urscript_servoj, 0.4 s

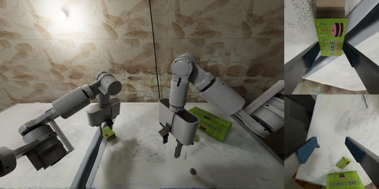R joints -1 96 40 -64 68 125 -54, 392 -111 103, 0 0 -100, 89 46 0, 65. L joints -162 -106 141 -51 -35 111 87, 562 201 37, 13 13 -98, -69 72 1, 51. Torso joints 87. Base. Camera 50 1 504, 90 0 -44, 0 -100 -1
servoj([-0.0202, 1.6782, 0.7051, -1.1125, 1.1926, 2.1822, -0.9511]) # right
rq_move(78) # right
servoj([-2.8255, -1.8458, 2.4544, -0.8976, -0.6157, 1.9334, 1.5262]) # left
rq_move(117) # left
set_torso([0.087])
set_base([0.000, 0.000, 0.0000])

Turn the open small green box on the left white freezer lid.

rq_move(81) # right
servoj([-2.8097, -1.9012, 2.4567, -0.8930, -0.5822, 1.9872, 1.3052]) # left
rq_move(125) # left
set_base([0.000, 0.000, -0.0006])
